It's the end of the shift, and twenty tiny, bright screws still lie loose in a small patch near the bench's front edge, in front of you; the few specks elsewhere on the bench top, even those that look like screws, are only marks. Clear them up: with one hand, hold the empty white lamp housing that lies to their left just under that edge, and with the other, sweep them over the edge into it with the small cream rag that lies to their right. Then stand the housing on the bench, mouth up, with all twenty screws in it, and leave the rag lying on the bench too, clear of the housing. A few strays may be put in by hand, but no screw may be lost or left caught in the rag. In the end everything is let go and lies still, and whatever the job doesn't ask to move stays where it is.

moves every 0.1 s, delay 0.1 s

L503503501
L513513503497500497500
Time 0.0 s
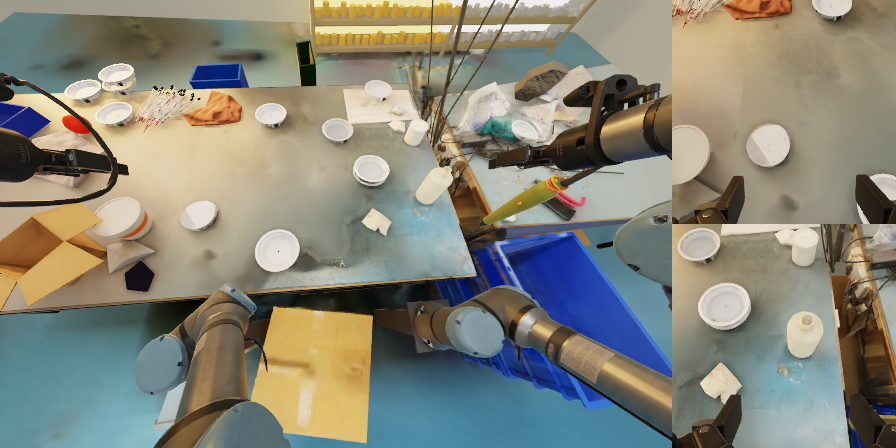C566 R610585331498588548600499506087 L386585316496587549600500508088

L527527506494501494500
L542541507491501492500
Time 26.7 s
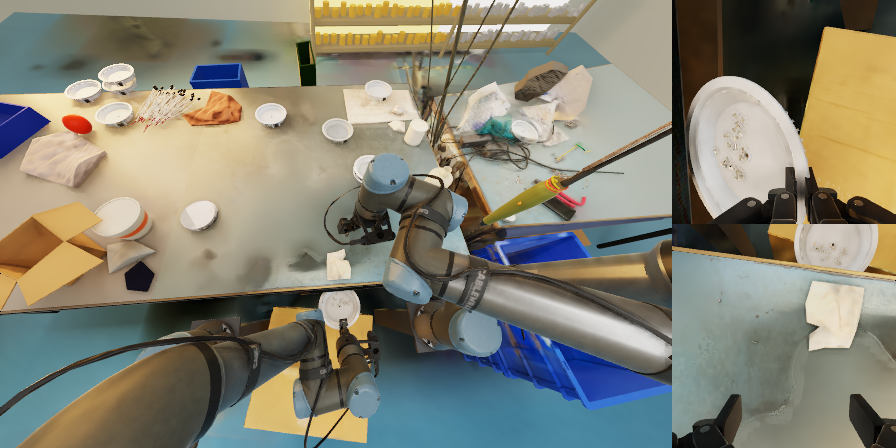C566 R528645307500600500402500478087 L518707232494593537514537408009

L503499488
L503499488
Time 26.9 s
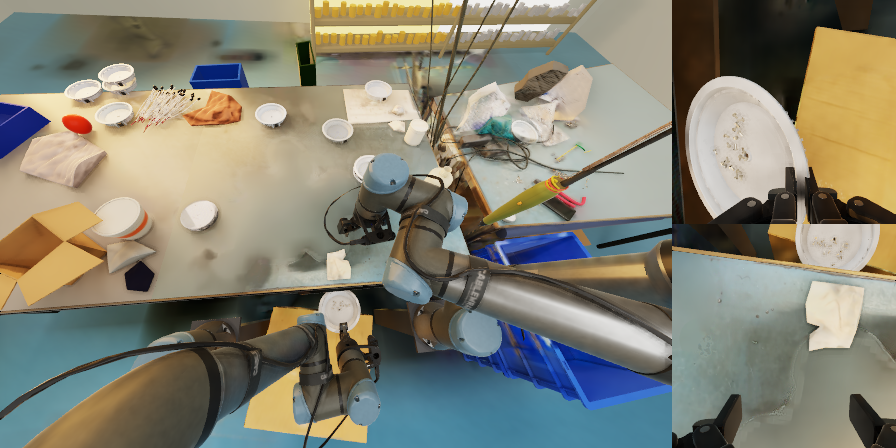C566 R528645307500600500402500478087 L518707230494593537514537408009

L502499487
L502499482
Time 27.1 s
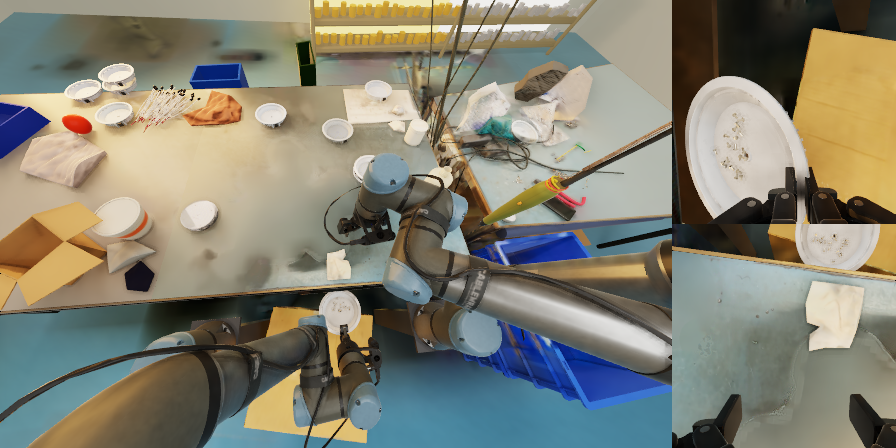C566 R528645307500600500402500478087 L519706228495593537514537408009

L501499488
L500491488
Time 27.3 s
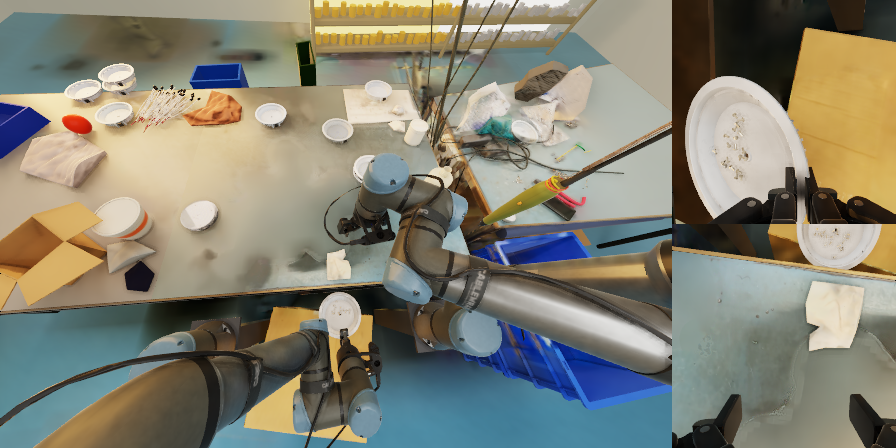C566 R528645307500600500402500478087 L519706225494593537514537408009

L497484488
L491465489501500499492
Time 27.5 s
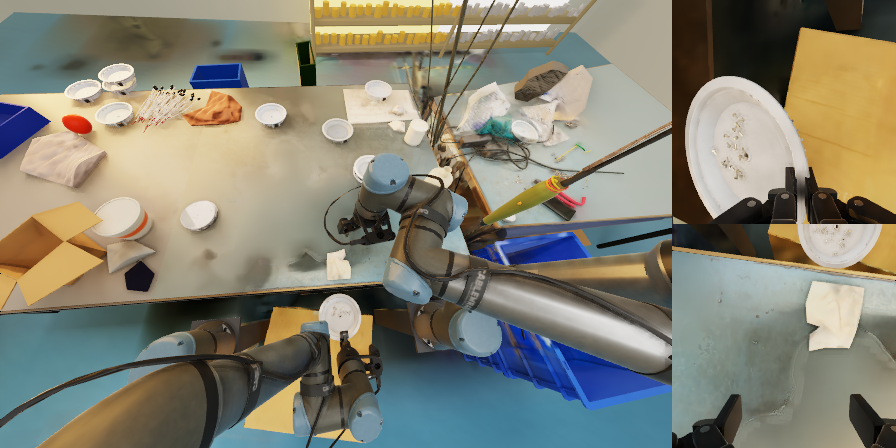C566 R528645307500600500402500478087 L518704224494593537513537408009

L486452495
L475443499504500499492
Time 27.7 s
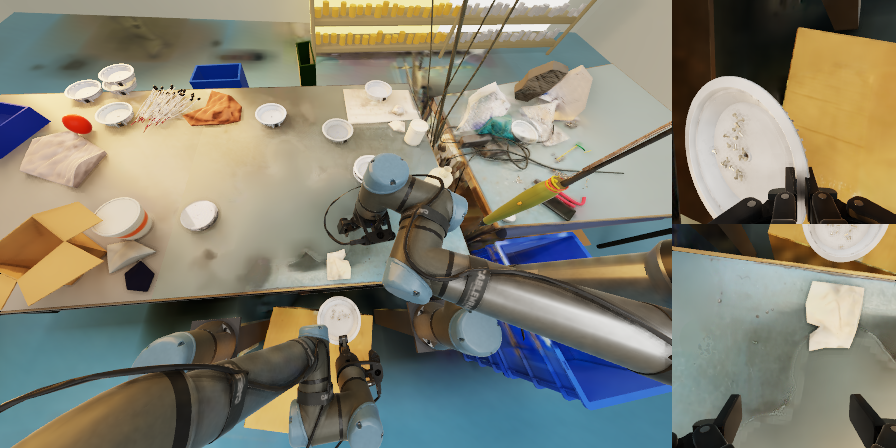C566 R528645307500600500402500478087 L516697222494593537514538408009

L469445499505500500492
L464448499507500500492
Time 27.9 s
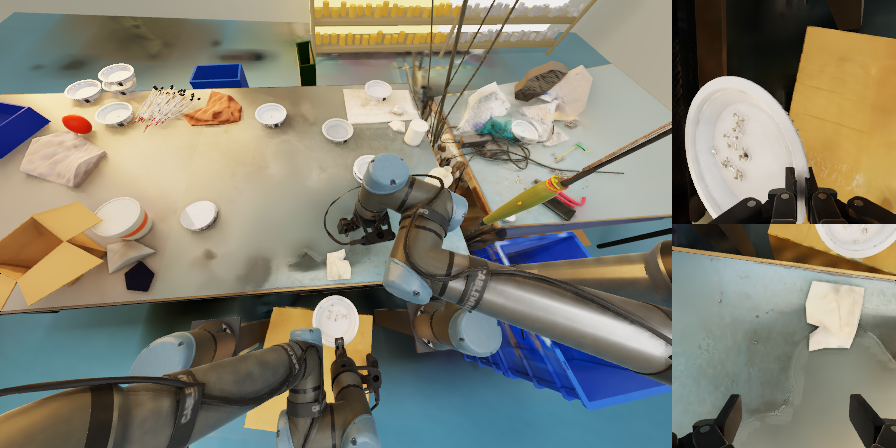C566 R528645307500600500402500478087 L510687222494591540514541410009

L463448499507500500492
L468456499507500500492
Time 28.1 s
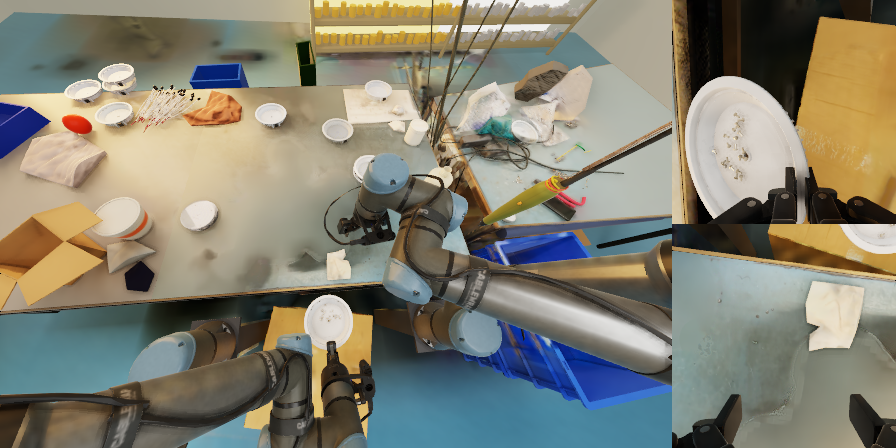C566 R528645307500600500402500478087 L503678222494590544514544411009

L473463499506500500492
L486480500
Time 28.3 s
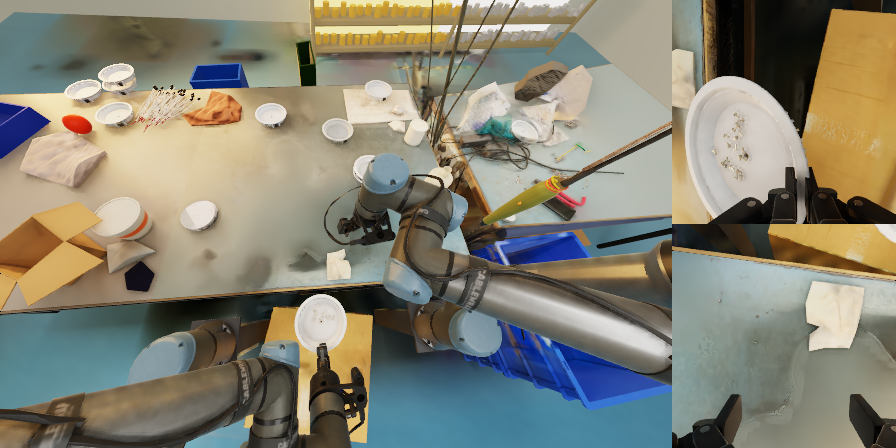C566 R528645307500600500402500478087 L498671222493588547513548413009

L494490500
hold
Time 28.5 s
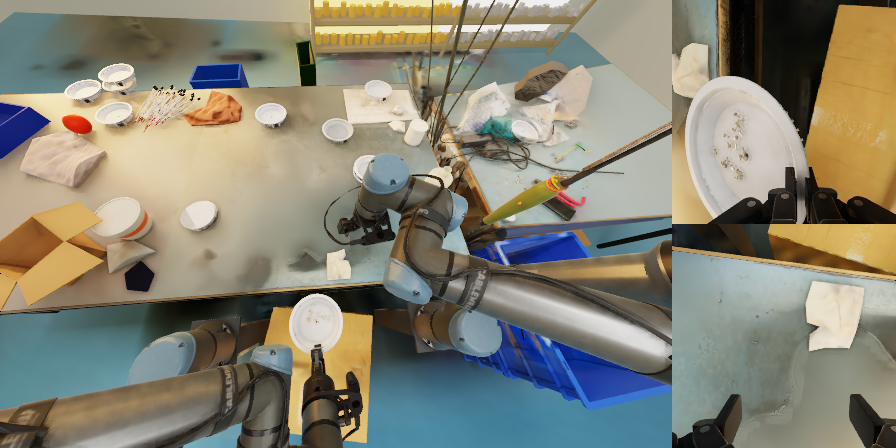C566 R528645307500600500402500478087 L497669222494587549513549414009

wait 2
L500500506
L498503521500496499492
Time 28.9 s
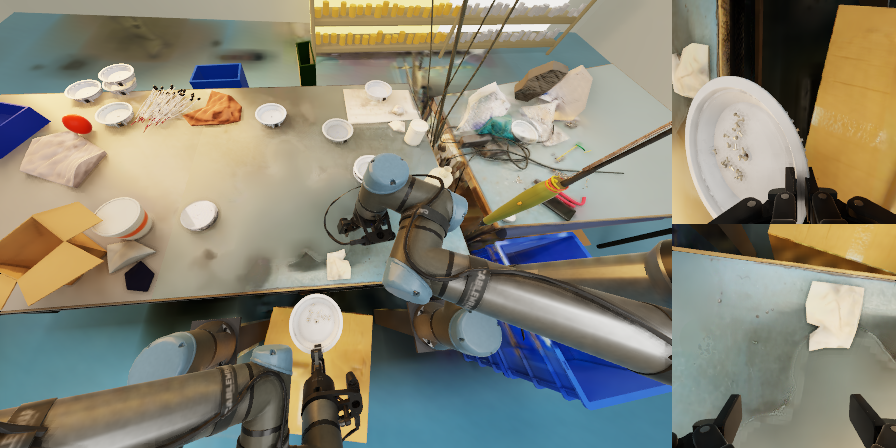C566 R528645307500600500402500478087 L497669222494587549513549414009

L494508544500491499492
L488512565501486499492
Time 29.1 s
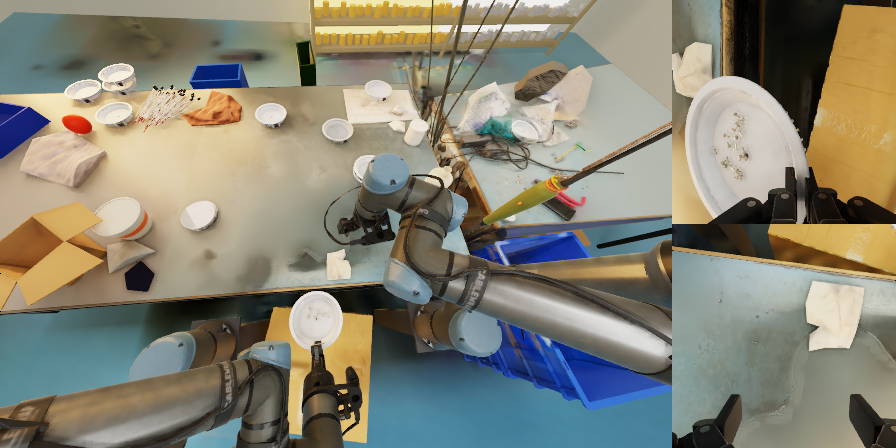C566 R528645307500600500402500478087 L496670229492587548518549414009

L479514579501484500492
L467516586502482501492
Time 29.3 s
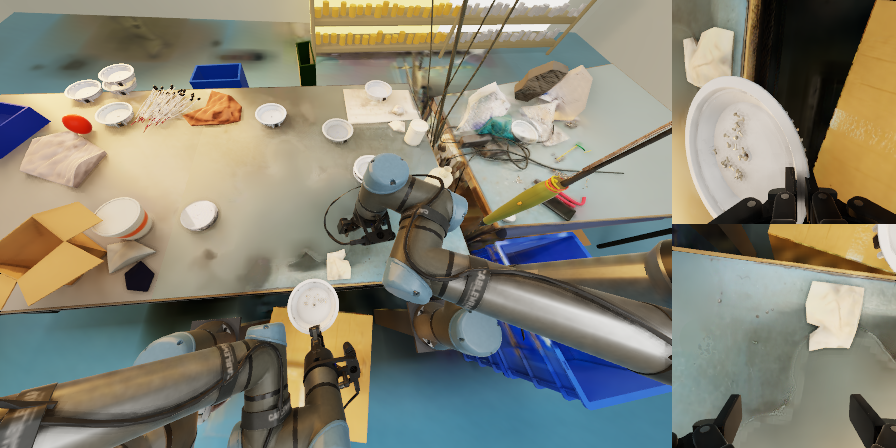C566 R528645307500600500402500478087 L493673242488587548526549417009

L456515586502481501492
L448514580502481501492
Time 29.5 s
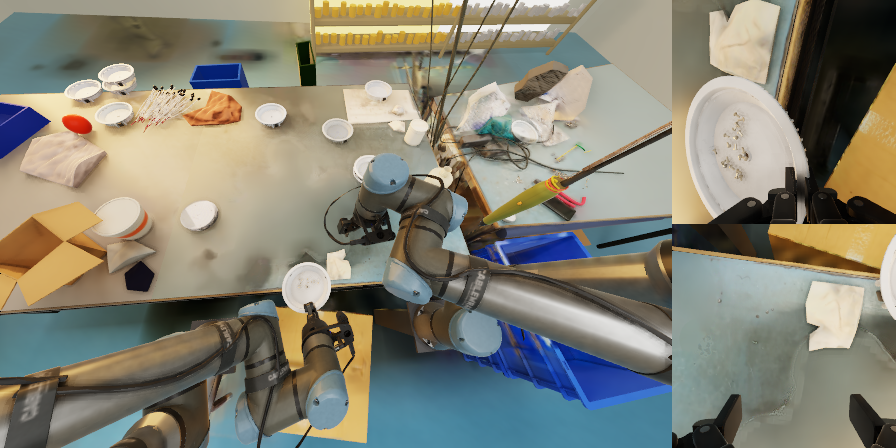C566 R528645307500600500402500478087 L486675258482586547535551421009

L444512569502482501492
L446511555501484501492
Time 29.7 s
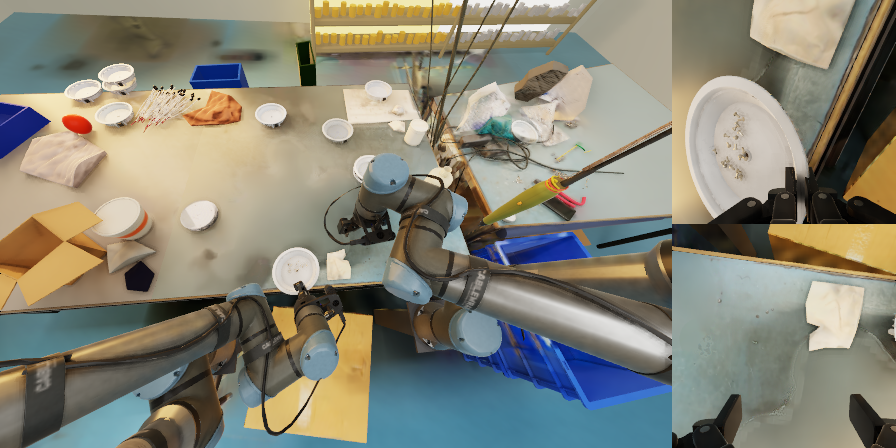C566 R528645307500600500402500478087 L476677272476586546544551427009

L454508540501487501492
L469505524501492501492
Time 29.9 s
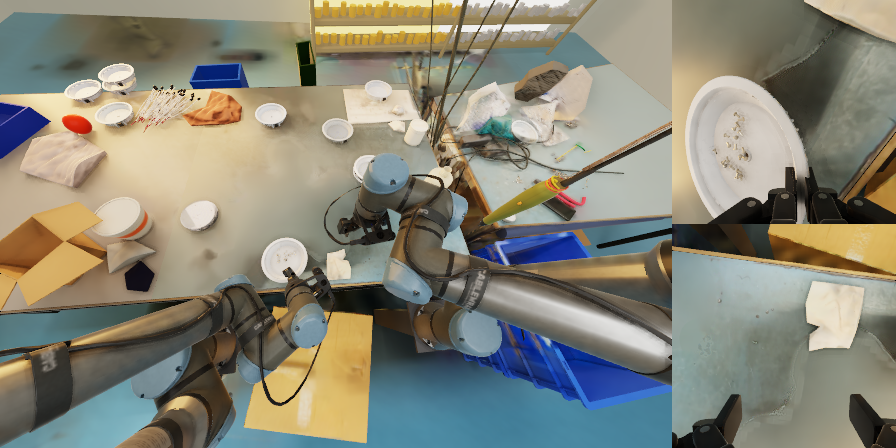C566 R528645307500600500402500478087 L467679280472585544550552431009

L486503510500496501492
L496502502
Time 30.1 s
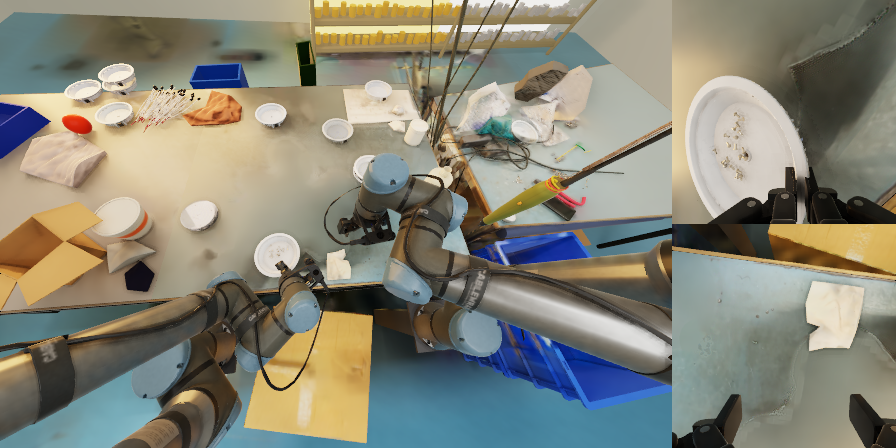C566 R528645307500600500402500478087 L464679283470585544552553433009

hold
hold
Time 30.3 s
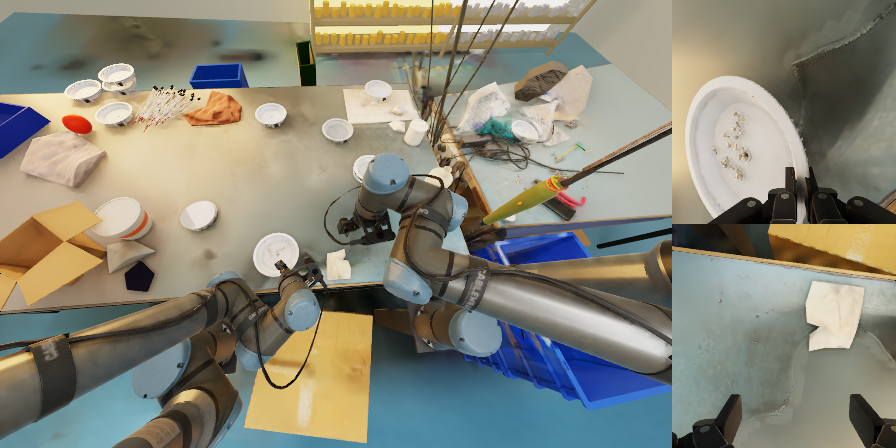C566 R528645307500600500402500478087 L464679283470585543552553433009

hold
L500502500
L500503500
L500503500
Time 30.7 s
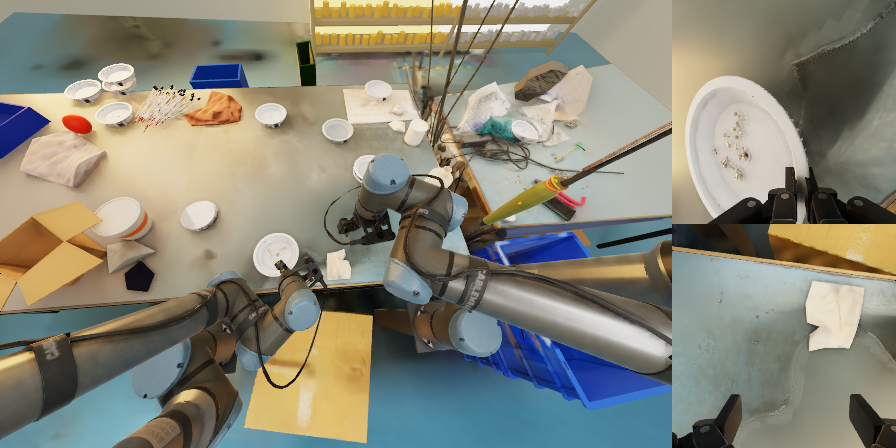C566 R528645307500600500402500478087 L464680283470585543552553433009

L500503499
L500503499
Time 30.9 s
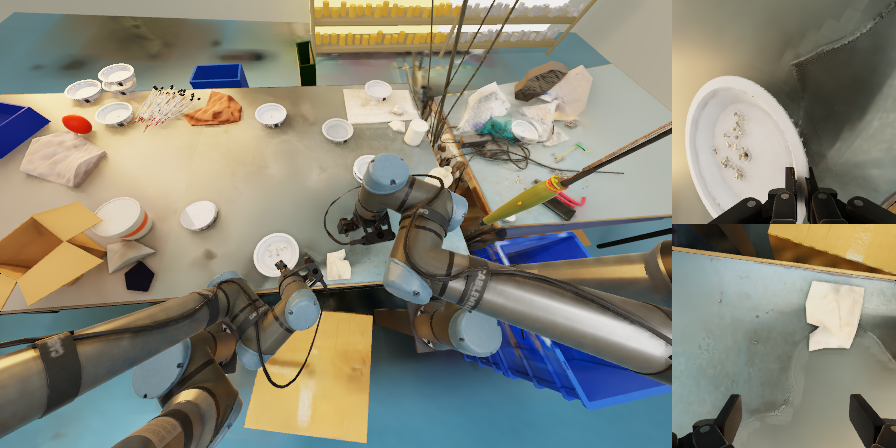C566 R528645307500600500402500478087 L464680283470585543552553433009

L500502499
L500502499
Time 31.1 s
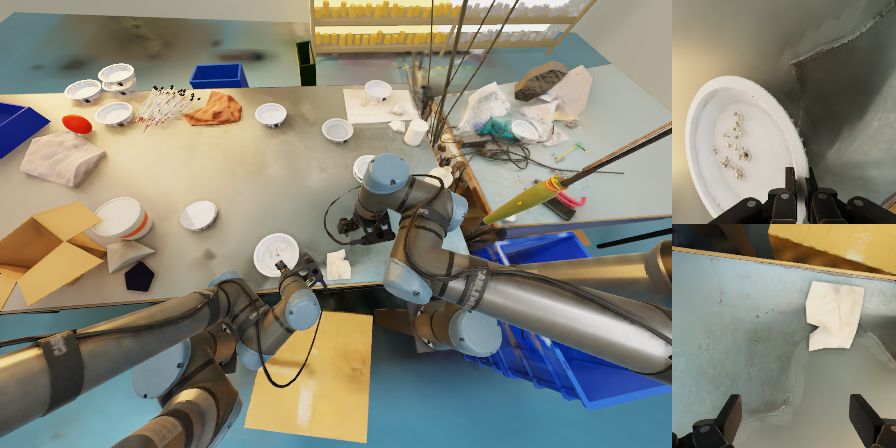C566 R528645307500600500402500478087 L464681283470585543552553433009

L500502499
L500503499
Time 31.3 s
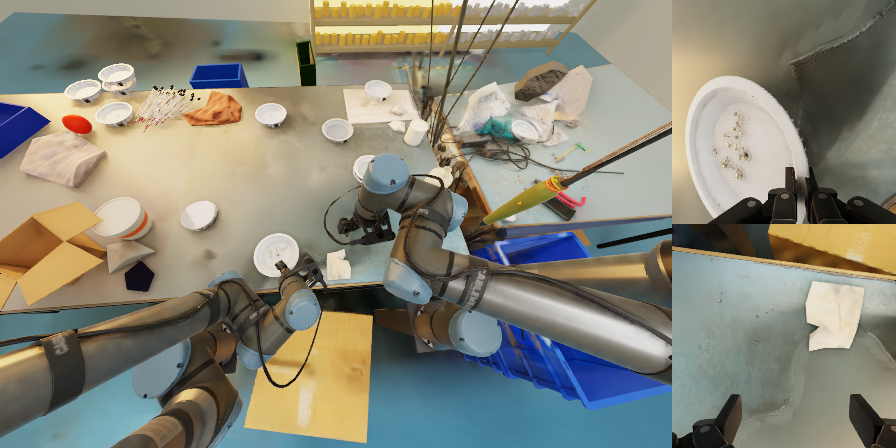C566 R528645307500600500402500478087 L464681283470585543552553433009

L500503500
L500503500
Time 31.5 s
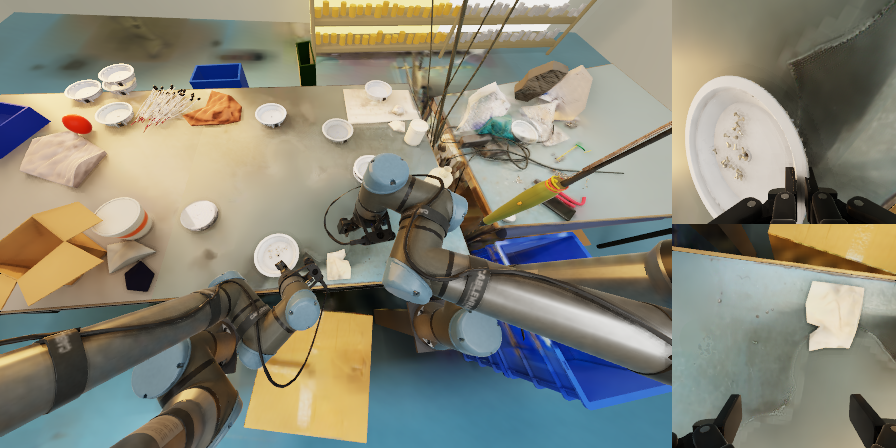C566 R528645307500600500402500478087 L464681283470585543552553433009

L500503500
L500503499
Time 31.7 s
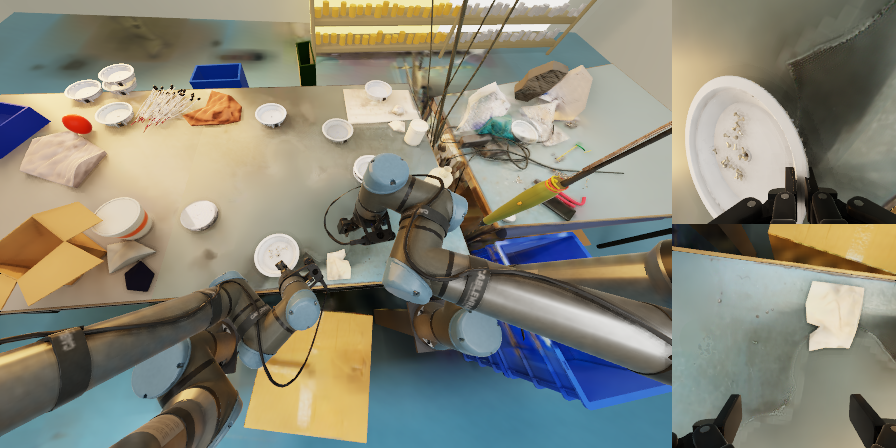C566 R528645307500600500402500478087 L464682283470585543552553433009

L500502499
hold
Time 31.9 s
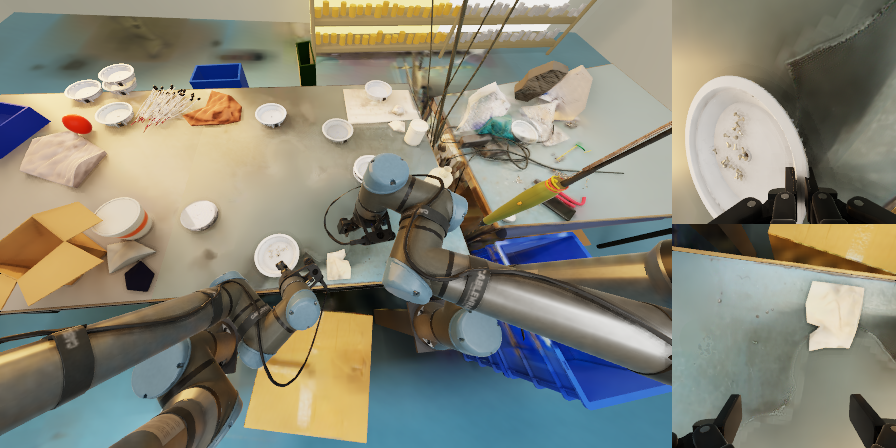C566 R528645307500600500402500478087 L464682283470585543552553433009

hold
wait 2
L500500500501500500523
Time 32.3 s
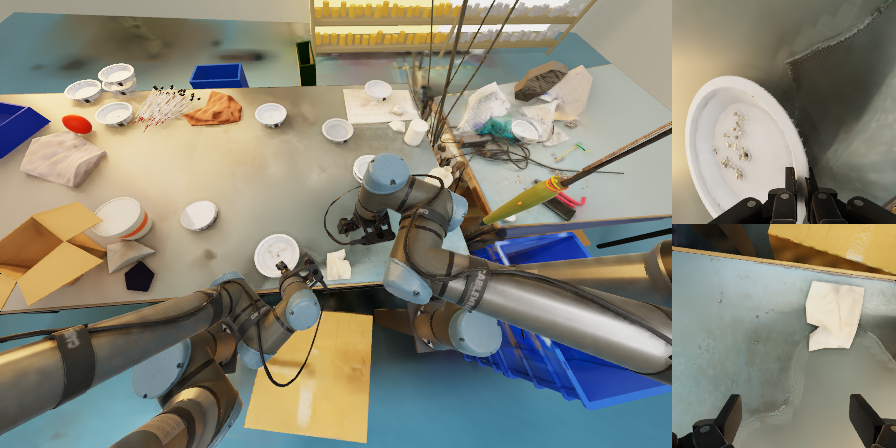C566 R528645307500600500402500478087 L464682282470585543552553433009

L500500500501500500523
L500498499501500500523
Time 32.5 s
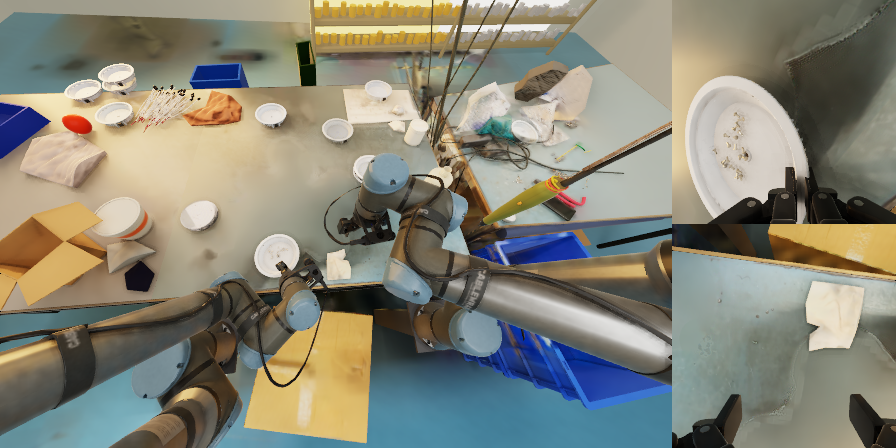C566 R528645307500600500402500478087 L464682282470585544552553434027

L501496498500500501511
L505486493
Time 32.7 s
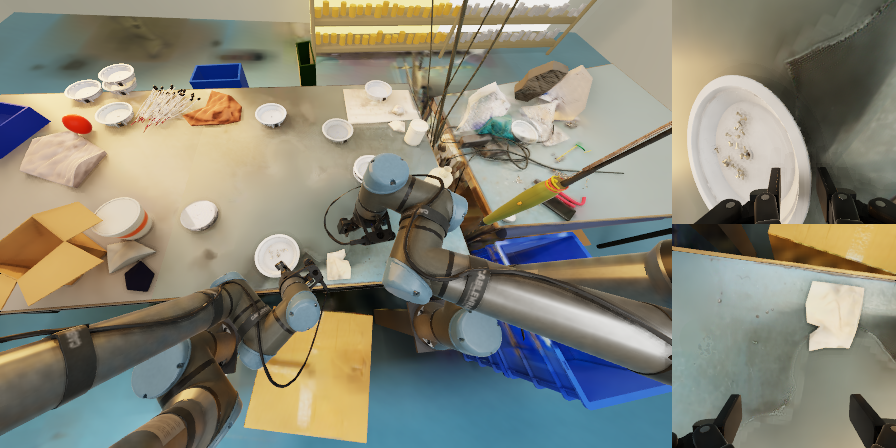C566 R528645307500600500402500478087 L464682282469585543552553433032

L509476490
L511460487501500499518
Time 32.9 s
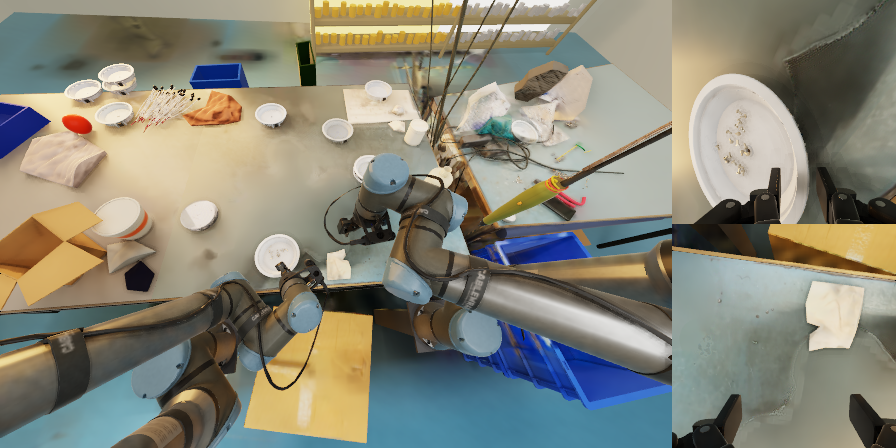C566 R528645307500600500402500478087 L465679280469584543552554433032

L510451488500500499518
L509443490500500499540
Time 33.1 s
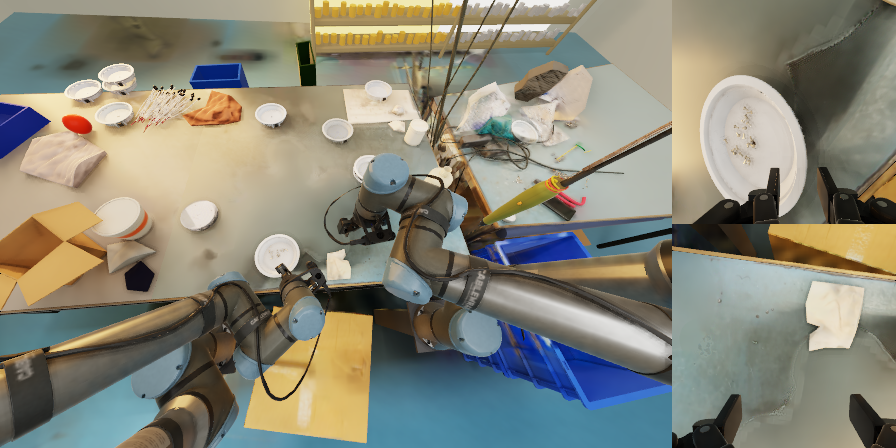C566 R528645307500600500402500478087 L467671278469584544552554433046

L508442492500500499527
L506450494501500499537
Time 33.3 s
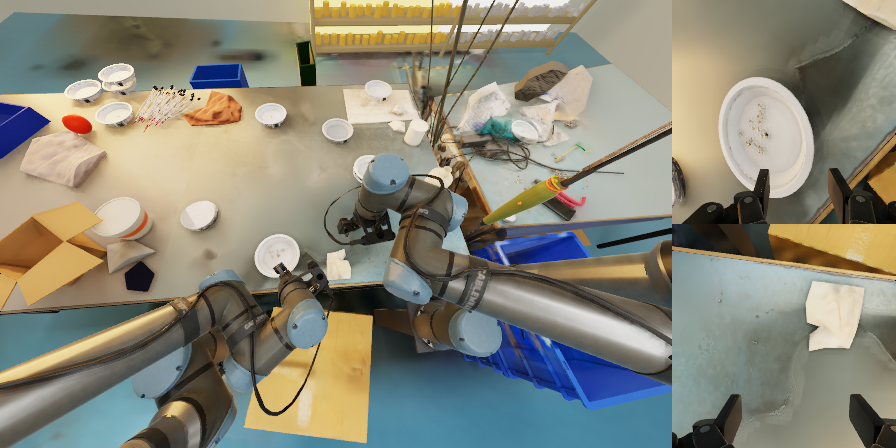C566 R528645307500600500402500478087 L468661276469585543552553433063

L505458495501500499525
L502478497501500500513
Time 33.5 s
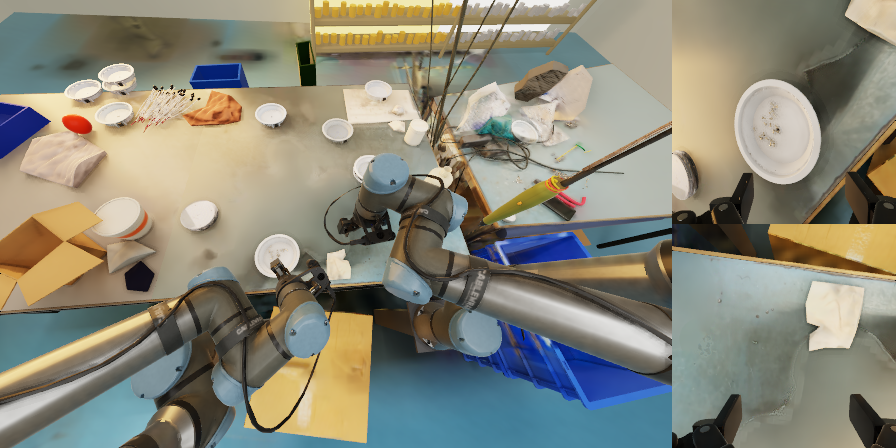C566 R528645307500600500402500478087 L469653275469585543552553433087

L501489499
hold
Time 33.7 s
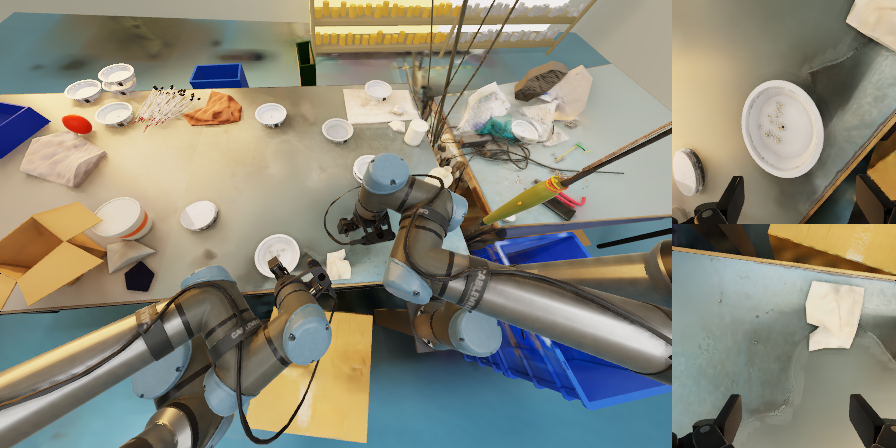C566 R528645307500600500402500478087 L469650275469584544552554433088

hold
hold
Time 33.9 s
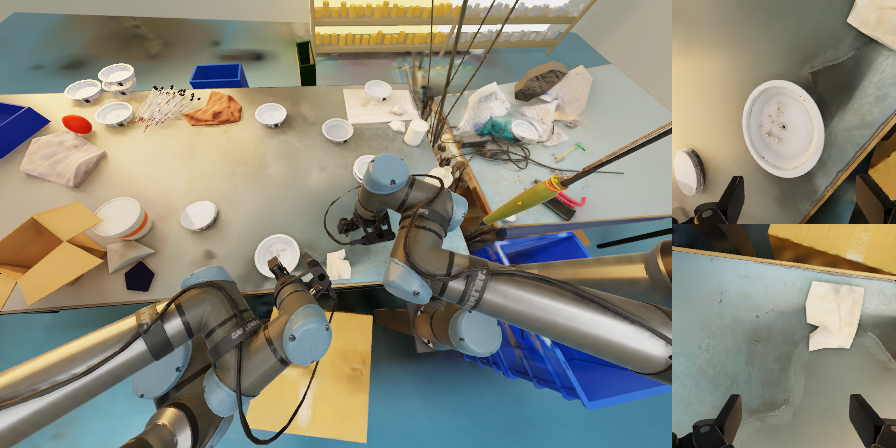C566 R528645307500600500402500478087 L469650275469584544552554433088

hold
hold
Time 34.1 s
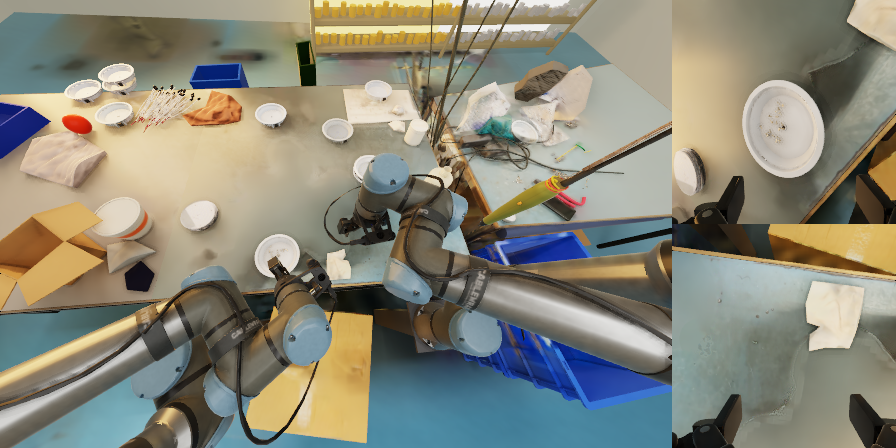C566 R528645307500600500402500478087 L469650275469584544552554434088

hold
hold
